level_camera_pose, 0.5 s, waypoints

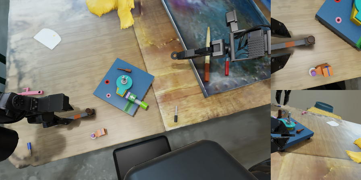R 187 539 329, -87 49 10, 49 81 31, 6. L -270 605 95, 24 97 5, 9 3 -100, 36. Camera 709, 0 95 32, 100 0 0
R547635332413549510549581531006 L432651274524597505509503400036

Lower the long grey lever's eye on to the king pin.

R547635332413549510549581531000 L426663274524597507527500404036
